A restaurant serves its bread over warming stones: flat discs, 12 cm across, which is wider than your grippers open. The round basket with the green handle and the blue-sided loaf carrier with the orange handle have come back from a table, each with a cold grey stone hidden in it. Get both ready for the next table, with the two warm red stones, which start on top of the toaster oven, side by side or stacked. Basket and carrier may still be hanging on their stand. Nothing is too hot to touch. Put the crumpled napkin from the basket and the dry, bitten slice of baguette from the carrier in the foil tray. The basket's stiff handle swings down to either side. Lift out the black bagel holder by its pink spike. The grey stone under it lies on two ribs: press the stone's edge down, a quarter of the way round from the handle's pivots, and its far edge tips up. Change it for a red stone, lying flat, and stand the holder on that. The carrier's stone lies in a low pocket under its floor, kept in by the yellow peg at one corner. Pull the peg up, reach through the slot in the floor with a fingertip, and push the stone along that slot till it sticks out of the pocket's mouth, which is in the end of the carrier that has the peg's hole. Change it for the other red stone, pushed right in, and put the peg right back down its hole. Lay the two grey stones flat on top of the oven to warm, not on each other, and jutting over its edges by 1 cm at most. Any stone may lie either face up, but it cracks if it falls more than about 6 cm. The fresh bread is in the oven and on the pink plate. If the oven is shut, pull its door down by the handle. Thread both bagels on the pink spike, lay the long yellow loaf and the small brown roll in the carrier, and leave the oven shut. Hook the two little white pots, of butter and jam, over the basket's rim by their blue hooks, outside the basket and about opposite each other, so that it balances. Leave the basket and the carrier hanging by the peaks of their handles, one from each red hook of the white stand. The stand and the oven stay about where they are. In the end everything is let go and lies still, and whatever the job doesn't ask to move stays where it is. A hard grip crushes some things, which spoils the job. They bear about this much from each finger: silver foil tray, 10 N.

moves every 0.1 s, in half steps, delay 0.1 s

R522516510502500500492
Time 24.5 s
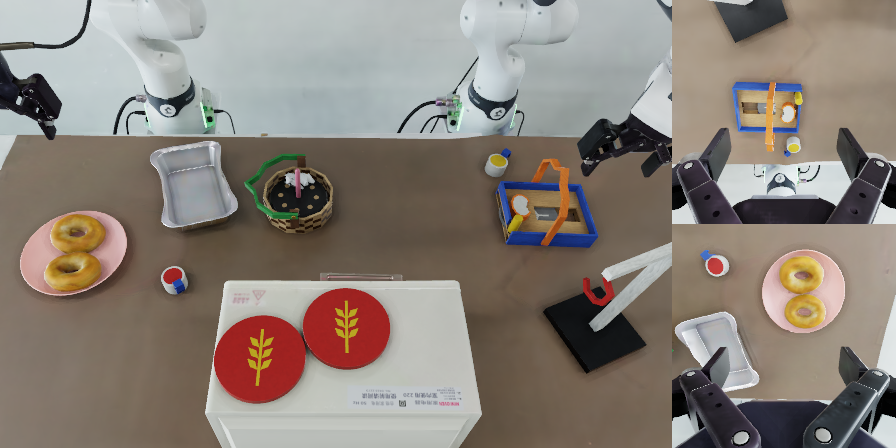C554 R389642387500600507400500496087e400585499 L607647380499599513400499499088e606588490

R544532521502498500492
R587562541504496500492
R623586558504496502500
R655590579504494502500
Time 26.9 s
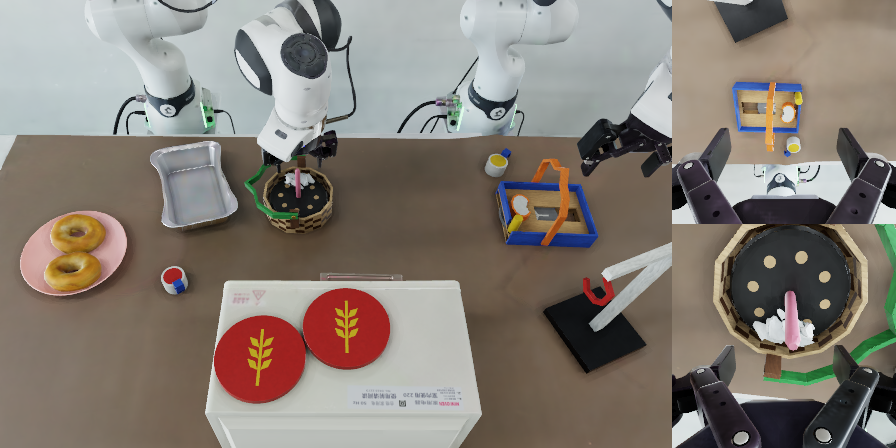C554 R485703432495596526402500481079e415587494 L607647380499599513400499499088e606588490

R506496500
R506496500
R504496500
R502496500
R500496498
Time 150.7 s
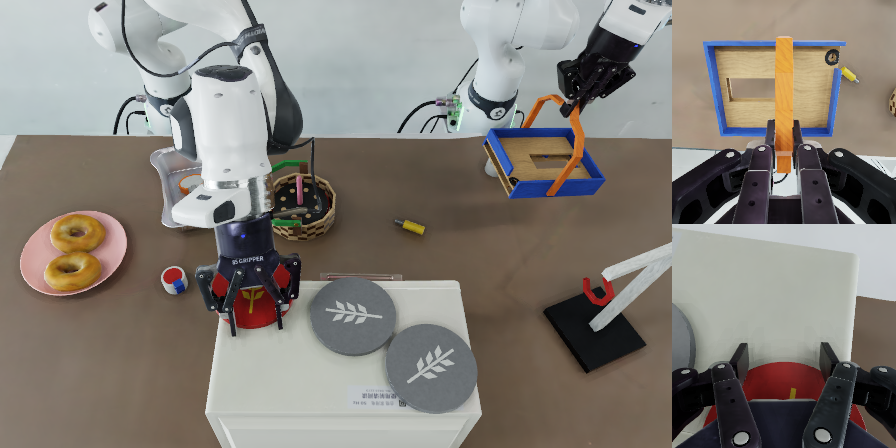C554 R476675328510582443401500483060e426600471 L601649416487599498403487481015e619589537

R498410492492494508468
R486404522478484522469
R473408556467478533484
R465426585463476539500
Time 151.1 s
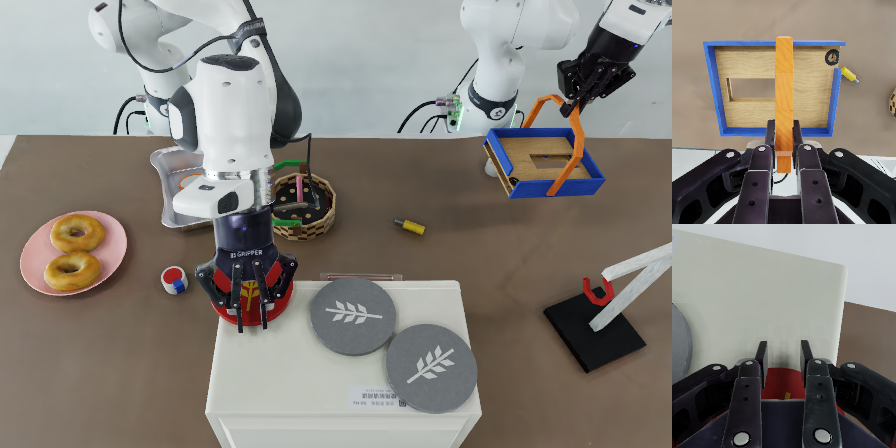C554 R474670328504580440403489480028e425598473 L601649416487599498403487481015e619589537

R472448596469476531500
R472460604471474530500
R474462592476476526500
R484462600471476534500
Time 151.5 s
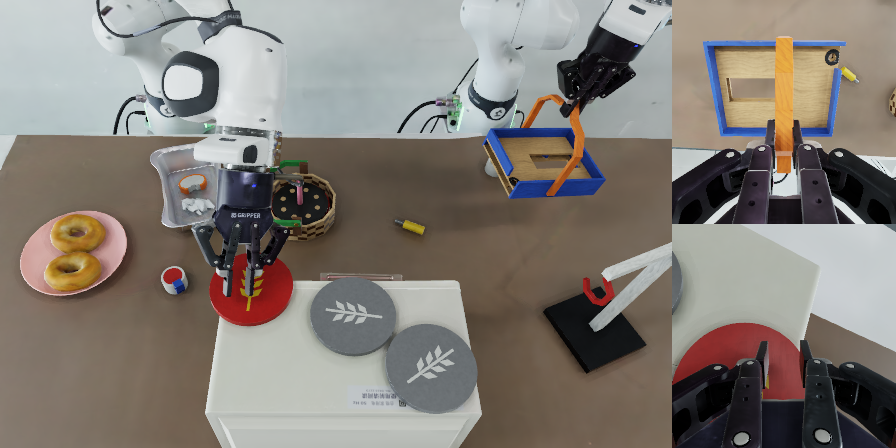C554 R467667341492567426412460473028e418591485 L601649416487599498403487481015e619589537

R495460580476482526500
R500458598471482536500
R508452614465484549500
R516452634461484561500
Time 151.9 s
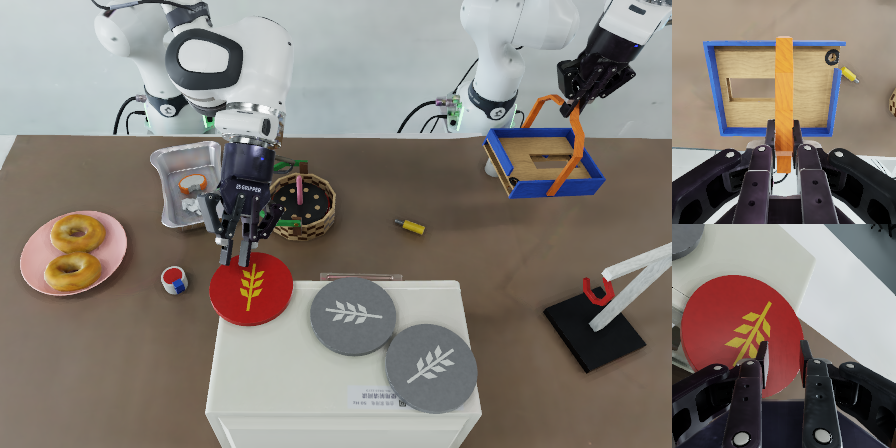C554 R465667354485554417427437473028e411587492 L601649416487599498403487481015e619589537

R526458626463488563500
R528464606467490561500
R533484555471494560500
R540504513473496560500
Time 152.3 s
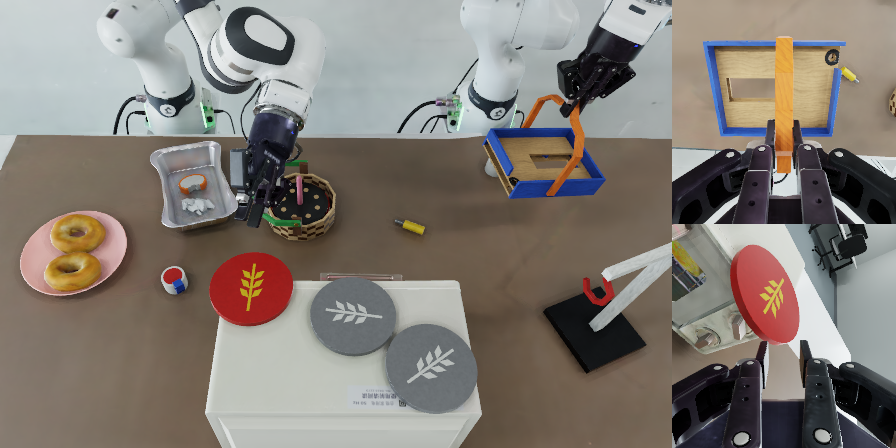C554 R469667371476534409451415481028e409586498 L601649416487599498403487481015e619589537

R555528471475500564500
R569548443477502568500
R573546437481502558500
R575536437483502548500
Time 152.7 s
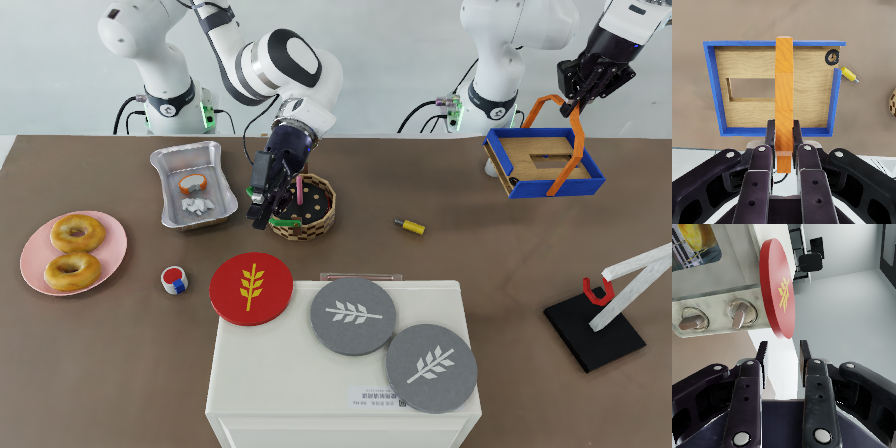C554 R473675371468513406484402492028e423590494 L601649416487599498403487481015e619589537

R561510449489502530500
R545488463494502516500
R532472473496500508500
R524464480
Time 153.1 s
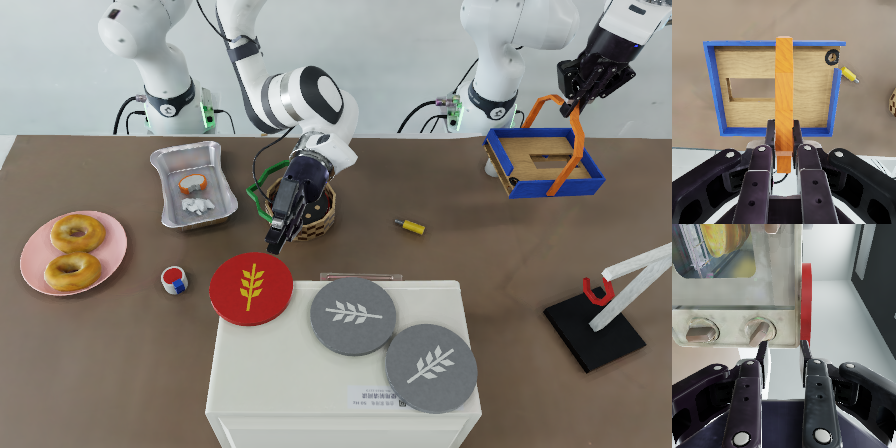C554 R477680367467505406496400496028e435596489 L601649416487599498403487481015e619589537

R520466484
R520468484
R516474486
R510484492
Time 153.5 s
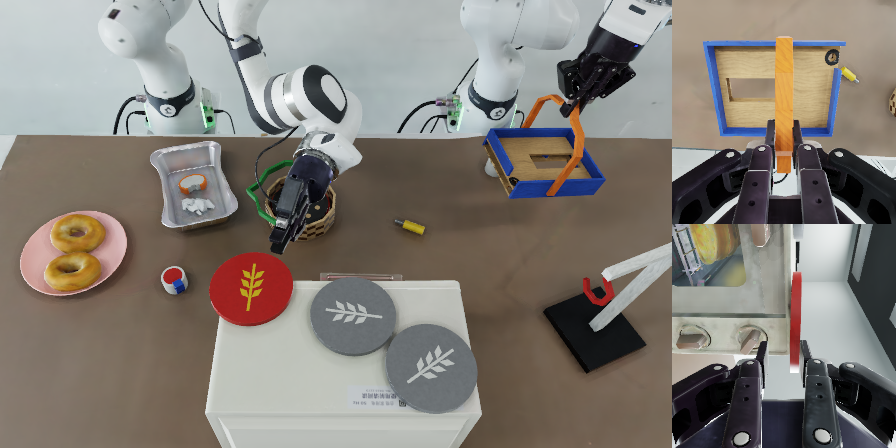C554 R480677366467503406497400498028e436596489 L601649416487599498403487481015e619589537

R504496496
hold
R496506500
R496504500
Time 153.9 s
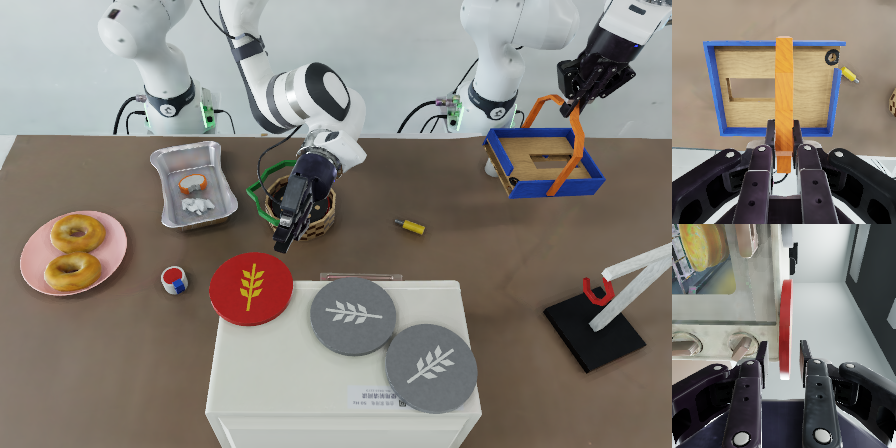C554 R481675365467503406497400498028e436596489 L601649416487599498403487481015e619589537

R498504502
R498504502
R500504502
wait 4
R488502490
R478502478
R473502462
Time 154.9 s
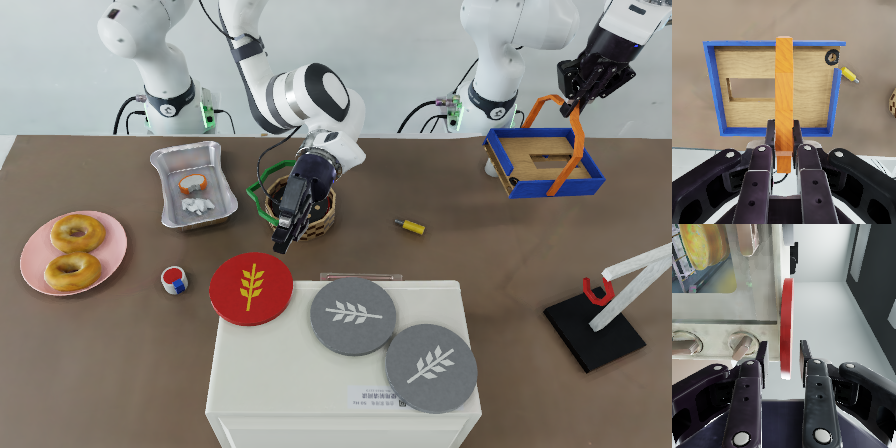C554 R479676364466503406497400498028e435596488 L601649416487599498403487481015e619589537

R475500448
R483498444
R489494442
R501496456
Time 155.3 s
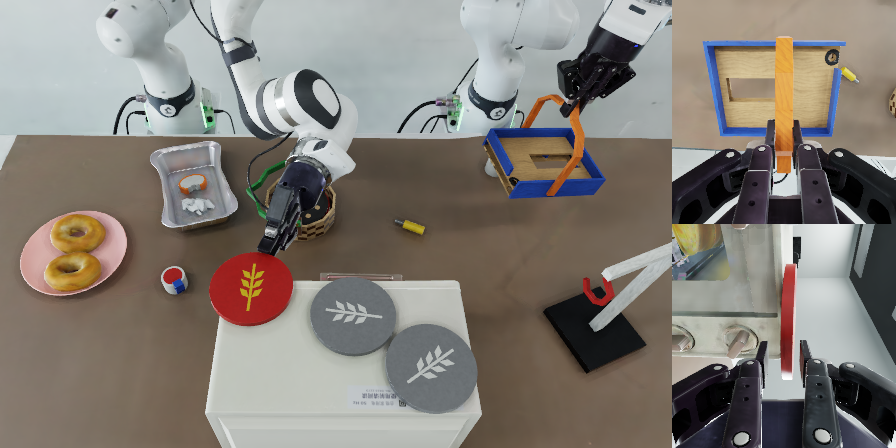C554 R474676359465504406497400496028e434596486 L601649416487599498403487481015e619589537

R509498470
R514500480
R514500484
R514498486
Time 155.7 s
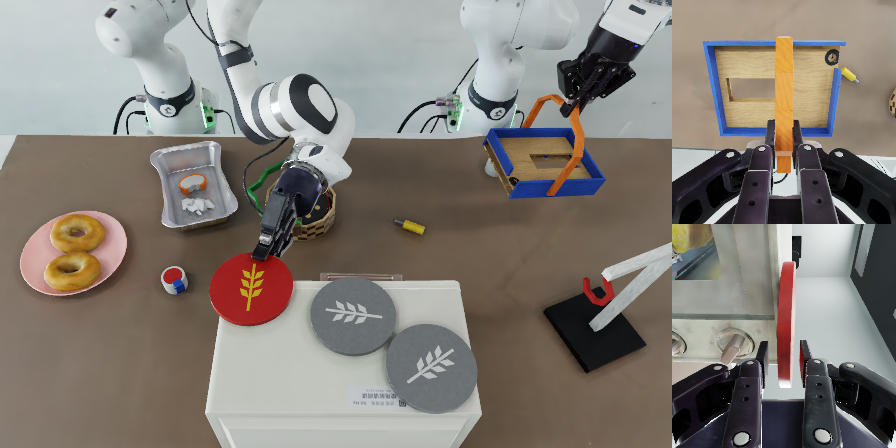C554 R473676357465505406496400496028e434596485 L601649416487599498403487481015e619589537

R514498486
R510496488498498500472
R506494490498498500472
R504488494498500498473
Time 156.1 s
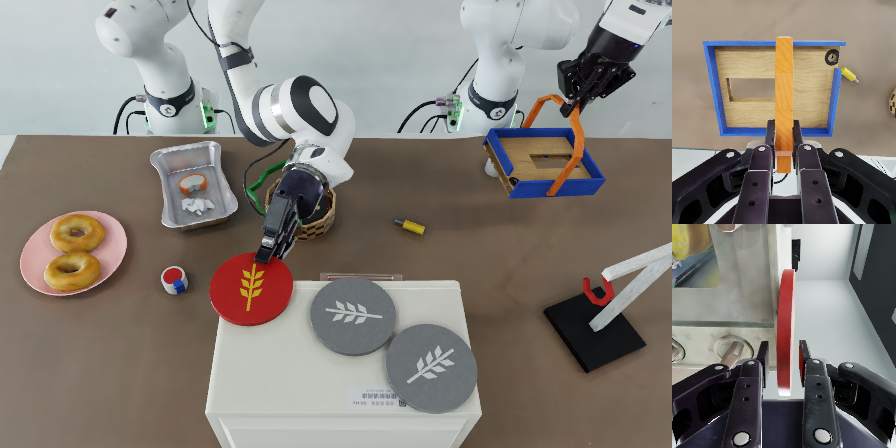C554 R475675355466504406497400497011e435597485 L601649416487599498403487481015e619589537

R502482500500500498488
R500486504500500500489
R500488504500500500489
R498488506
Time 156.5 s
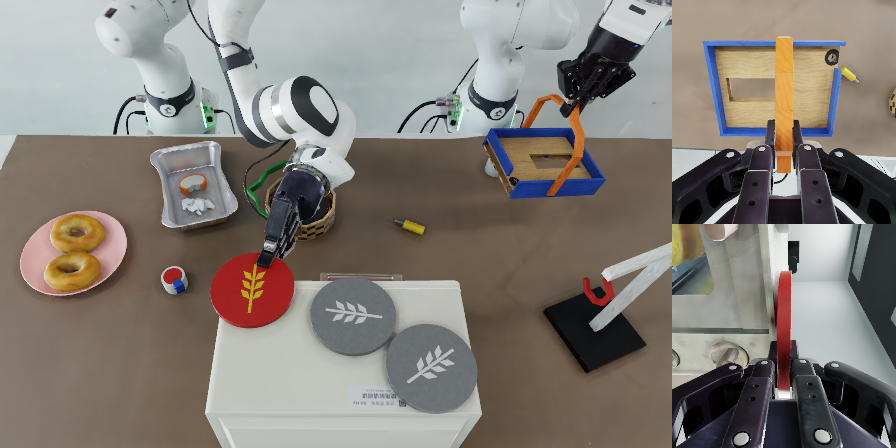C554 R475674354467504406497400497011e435597485 L601649416487599498403487481015e619589537

R498488506
R498488506
R498488506
R498488506
R498488506
R496490506
R496492506
R494494506
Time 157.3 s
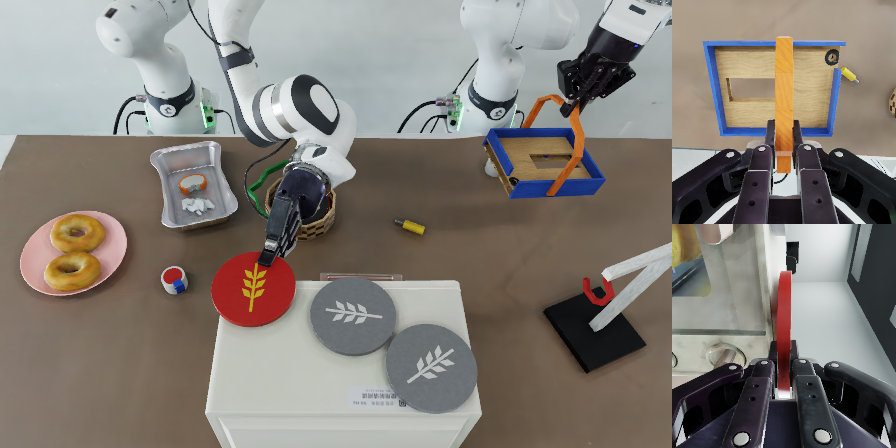C554 R476674354467503406497400497011e435597485 L601649416487599498403487481015e619589537

R494498506
R494502506
R494504506
R494504506
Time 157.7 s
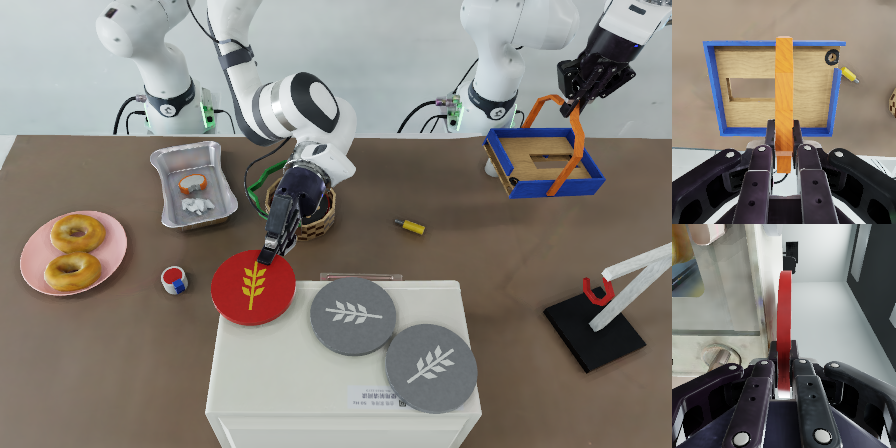C554 R476673354467503406497400498011e434596485 L601649416487599498403487481015e619589537

R496504504
R496502504
hold
hold
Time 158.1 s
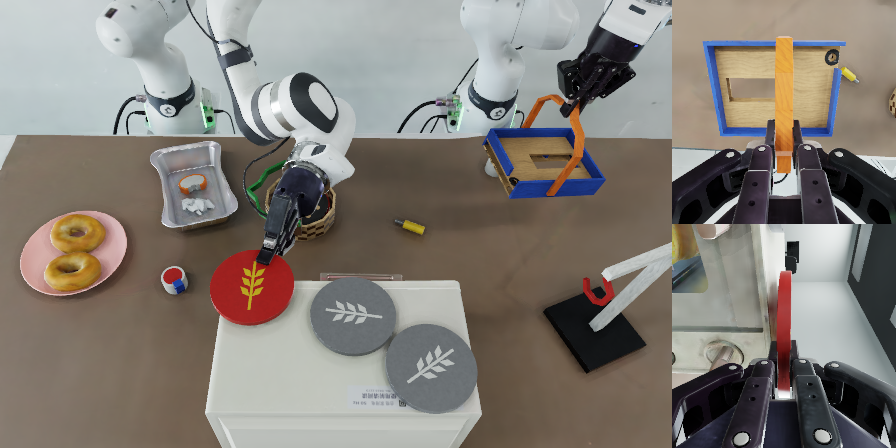C554 R475673354467504406497400497011e434596485 L601649416487599498403487481015e619589537

hold
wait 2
R502478508
R504456514
R510432524502500496490
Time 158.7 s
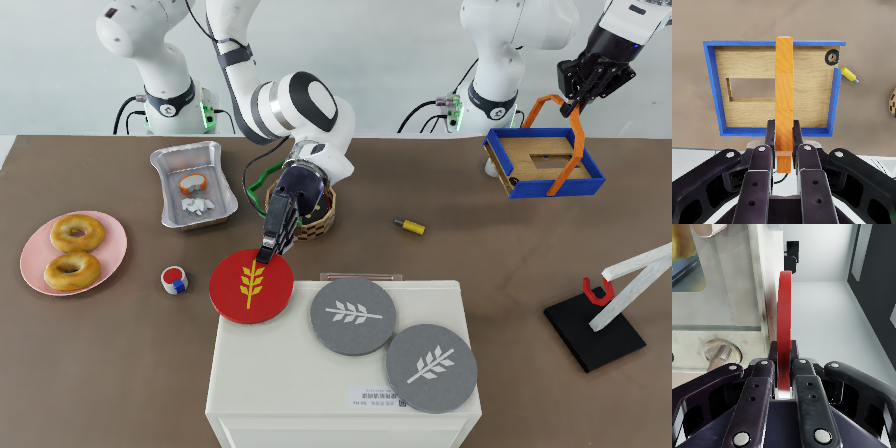C554 R475672355467503406497400498011e433596486 L601649416487599498403487481015e619589537

R511416530506500494490
R527418542520498476490
R541426549535494459490
R561436553547488441490
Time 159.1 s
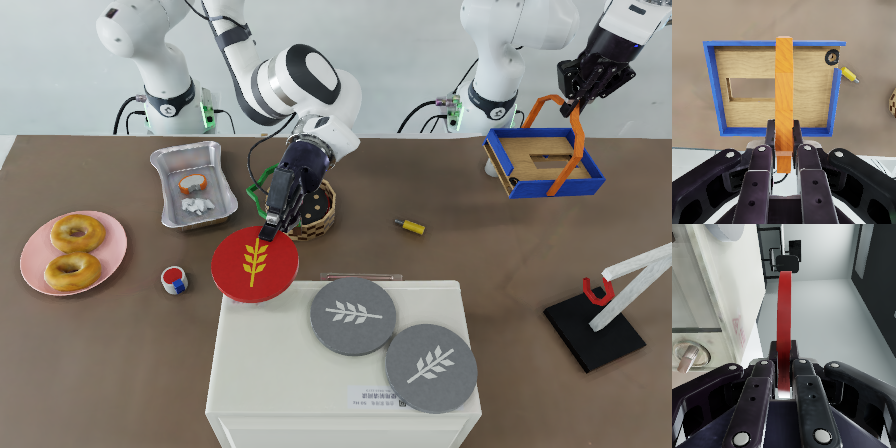C554 R478661359467509406490401494011e426592490 L601649416487599498403487481015e619589537

R575436553553484431490
R583436549555484425490
R587438543555486423490
R593448542555488423490
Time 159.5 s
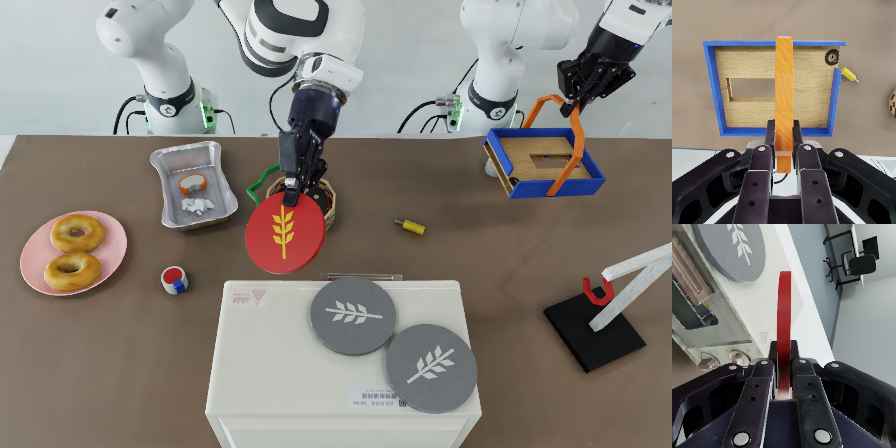C554 R489652370485550415454420461011e412587497 L601649416487599498403487481015e619589537

R599456540553490423490
R605470540555494425490
R609478542555498425490
R613482542557502425490
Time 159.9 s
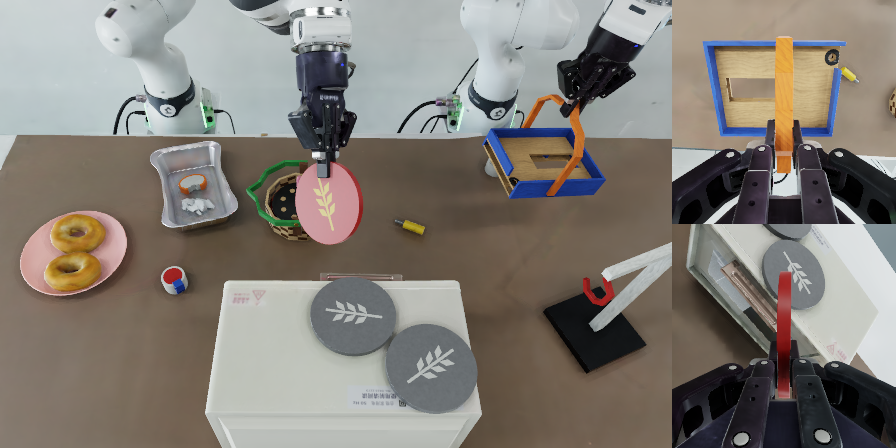C554 R501649379510573433433455441011e407585500 L601649416487599498403487481015e619589537

R617482544557504425490
R621484544559506427490
R625484542561508429490
R621502536563510431490
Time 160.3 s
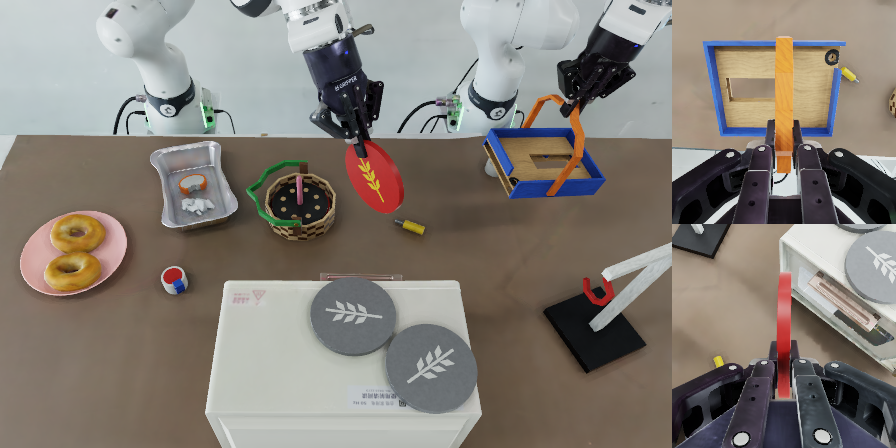C554 R518648393545582465425513435011e408586499 L601649416487599498403487481015e619589537

R620518526565510433490
R606544516563510439490
R578538495545508459490
R574550493547508459490
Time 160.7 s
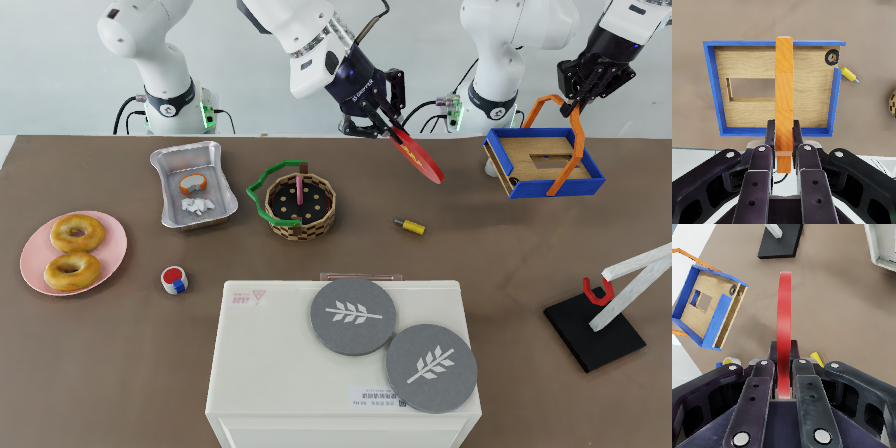C554 R531652402568573489434553448011e411586497 L601649416487599498403487481015e619589537

R580556499557506453490
R586566505565506443490
R580572495563506447490
R574572485557508451490
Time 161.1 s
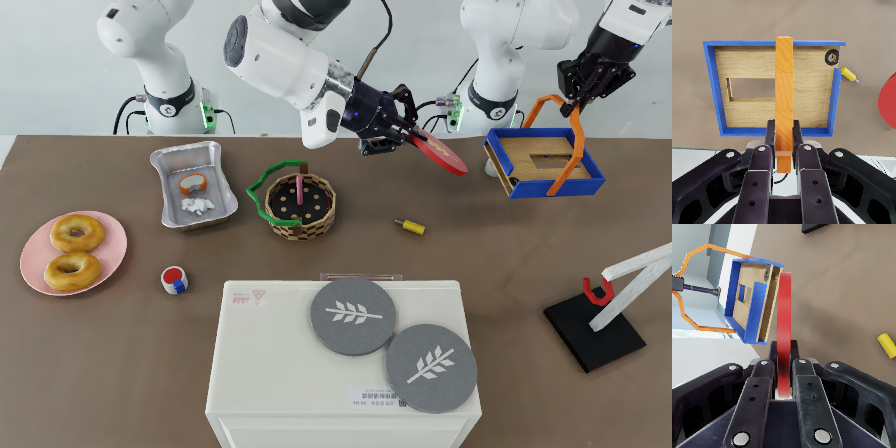C554 R542662410586549512455585474011e420589492 L601649416487599498403487481015e619589537

R562558479543508463490
R552544475532506473490
R539522469518506484490
R527506464508506490490
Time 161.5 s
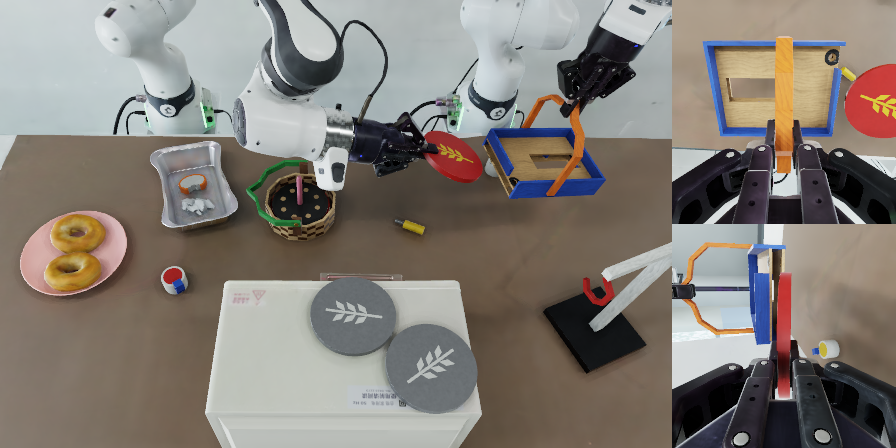C554 R548670413593532520468595494011e427593487 L601649416487599498403487481015e619589537

R519498462502506494490
R515496462500506494490
R513500462502506496490
R513504464502506496490
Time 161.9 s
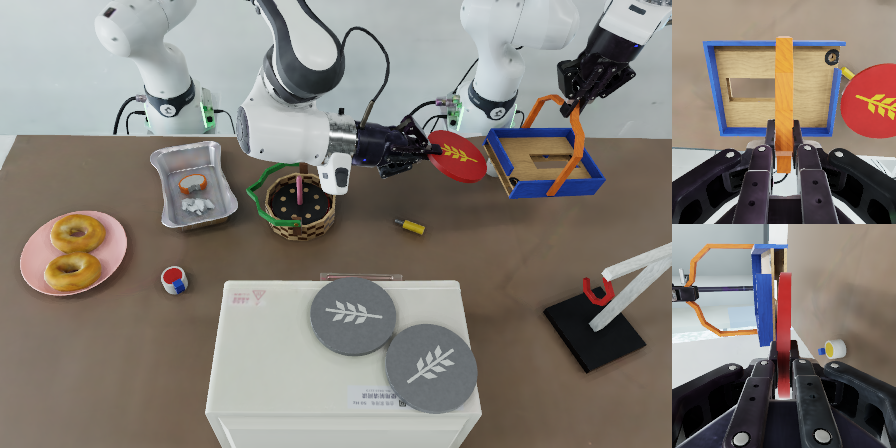C554 R549669412593530519470595495011e429594486 L601649416487599498403487481015e619589537

R511508468
R510510476
R508510488
R506504496
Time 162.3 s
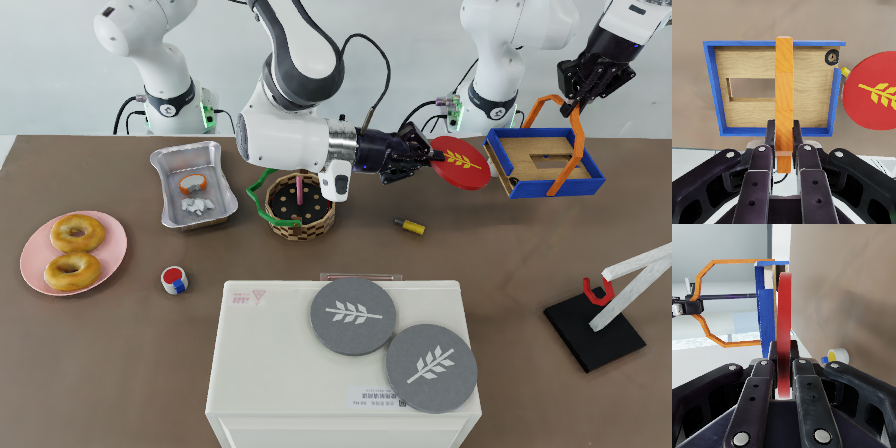C554 R550670408594529518471596496011e430595484 L601649416487599498403487481015e619589537

hold
R500494504
R496494504
R496496504
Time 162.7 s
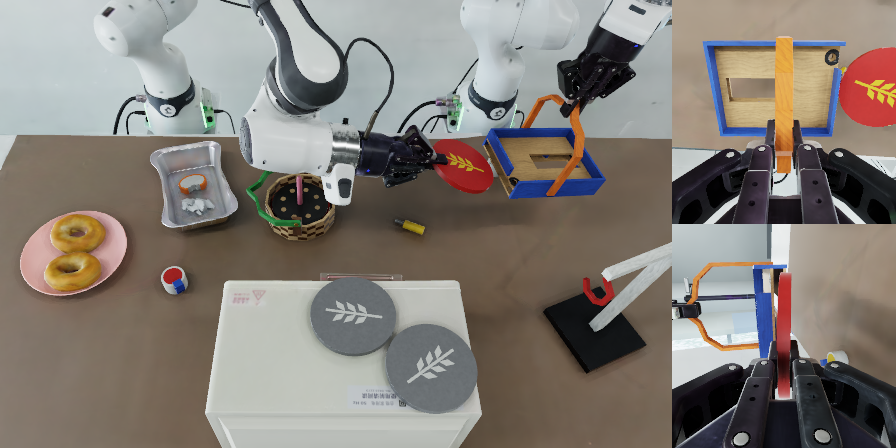C554 R551670408594529518471596496011e431596484 L601649416487599498403487481015e619589537

R496496504
R496496504
R494498504
R494496504
R496496504
R502498504
R508500504498500498490
R514502504
R520504504496500498490
R522506504
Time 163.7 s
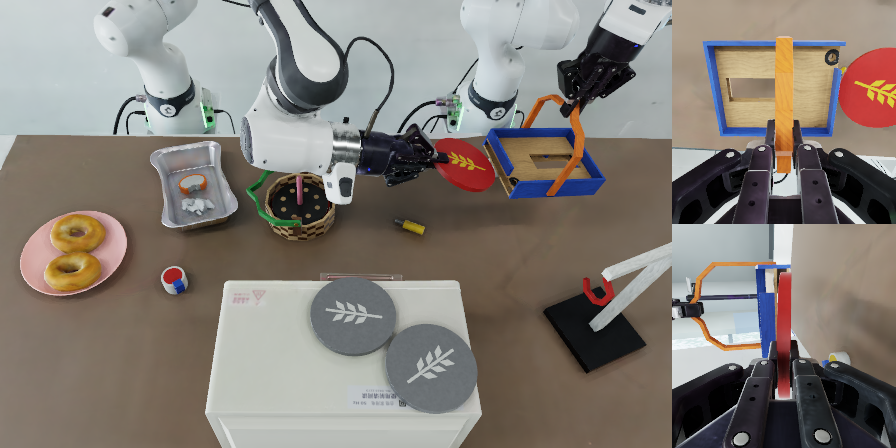C554 R552670408594528518472596495011e431596484 L601649416487599498403487481015e619589537

R524508500498500498490
R520510498
R516512494
R516508492
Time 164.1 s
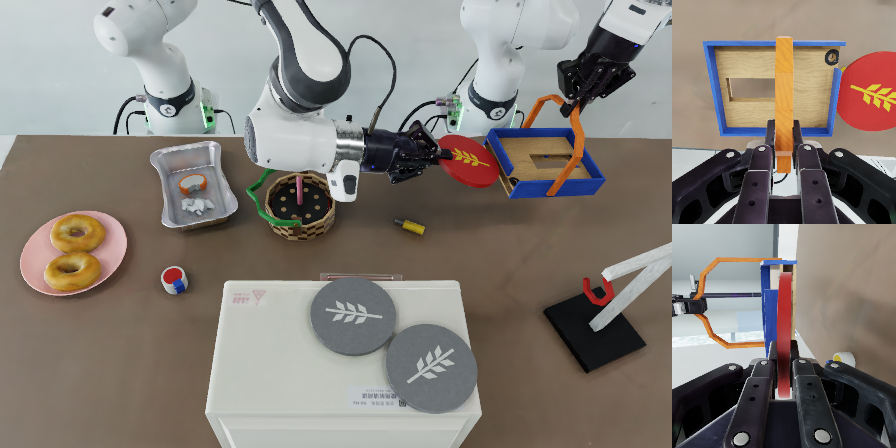C554 R553669410595527518474596494011e431596484 L601649416487599498403487481015e619589537

R518504492
R520498494
R520496494
R520496494
R520496494
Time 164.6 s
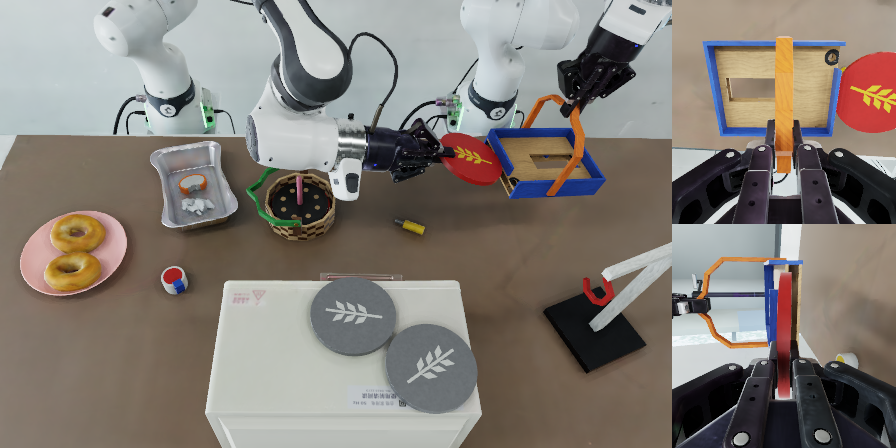C554 R554668409595526518475596494011e431596484 L601649416487599498403487481015e619589537

R518498496
R518502496
R518510496502502498490
R522518498504502492490
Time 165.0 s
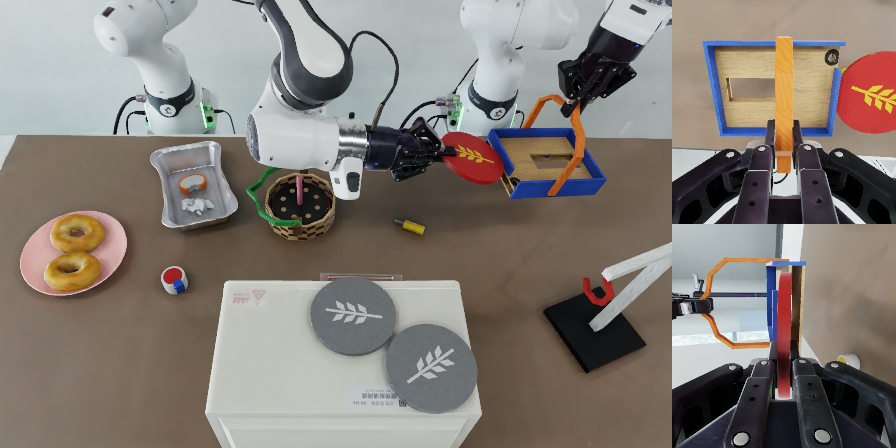C554 R555667409595526518475597493011e432596484 L601648416487599498403487481015e619589537

R524526498504502486490
R524534500504500482490
R524540502506498480490 L496502502
R526540504506498478490 L494502502
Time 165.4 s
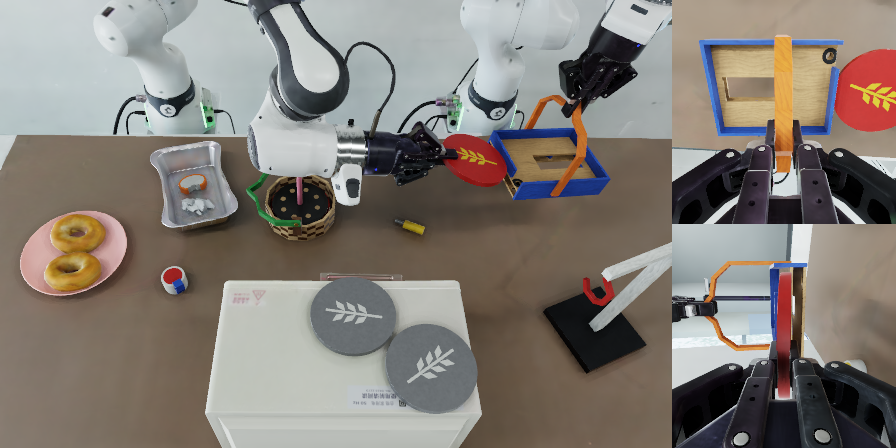C554 R556669409597518517483598495011e433597482 L602648416487599498403487481015e619589537

R528542504506498478490 L494502502
R532542507506498476490 L494500502
R538542511504498480490 L494500502
R544540513504498482490 L492500502
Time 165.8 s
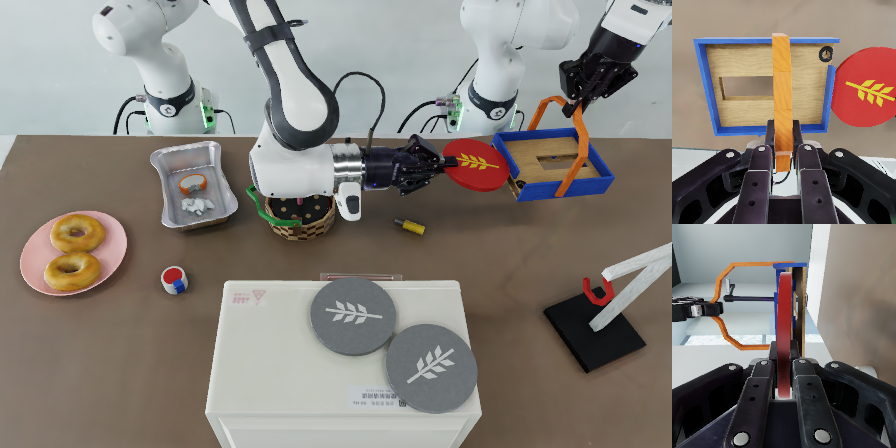C554 R557673408598507517493600497011e436600479 L602648416487599498403487481016e619589537

R542532513504496488490 L492500502
R536524511502496494490 L492500502
R532516509 L492500502
R532514507 L492500500
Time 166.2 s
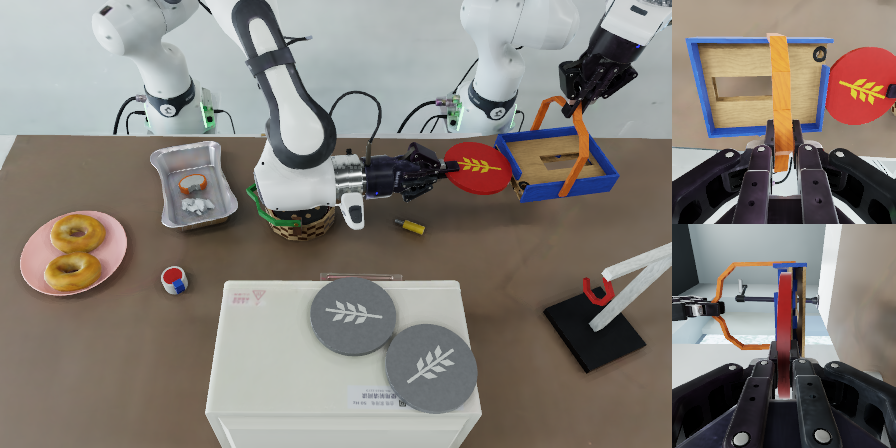C554 R558676409599500517500600499011e438603476 L602649416488599498403487481016e619589537

R532512507 L494498500
R532512507 L494498500
R532512507 L494498500
R530512507 L494498500
R528510506 L494498500
R528510506 L494498500
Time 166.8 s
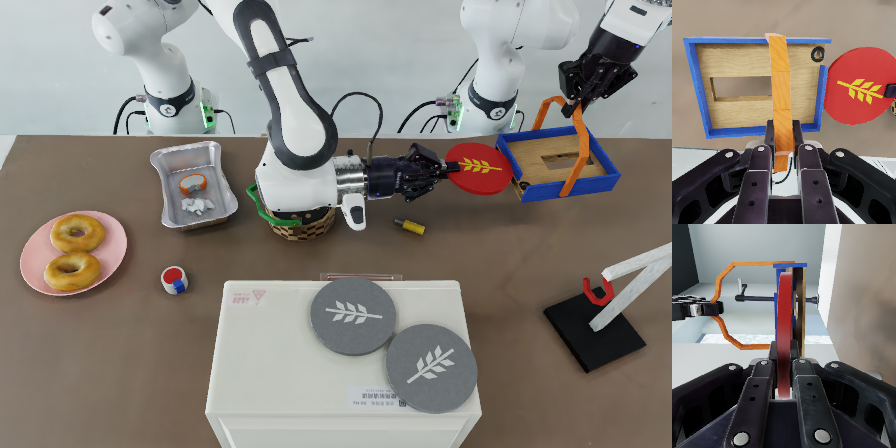C554 R559676409599500517500600499011e439603476 L602649416488599498403487481016e619589537

R526510506 L494498500
R526510506 L494498500
R526510506 L494498500
R526510506 L494498500
R526510506 L494498500
R526510506 L494498500
R526508506 L494498500
R526508506 L494498500
R526508506 L494498500
R514506504 L494498500
R500506502 L494498500
R484502500 L494498500
R470500497 L494500502
R456500495 L496500502
R446500497
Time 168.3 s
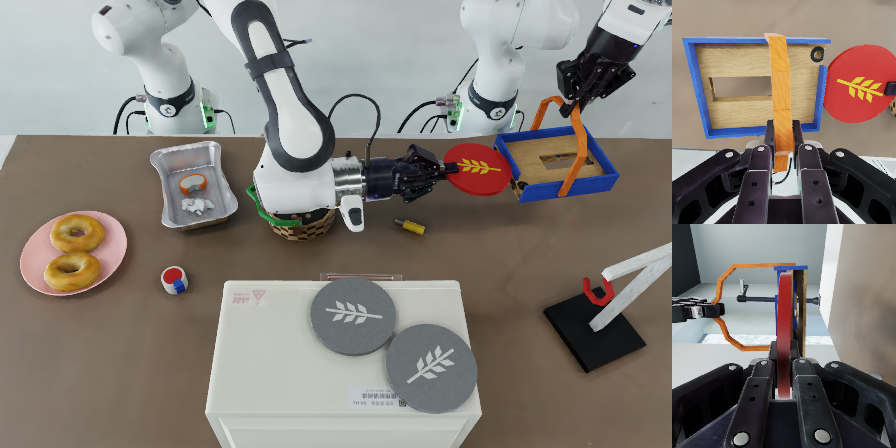C554 R557675407599499517501600499011e438603475 L600648416487599498403486482016e619589537

R450498503500496508490 L508502502
R454494511498496516490 L516502500
R464490517498496522490 L518502500
R470488517498498528490 L518502500
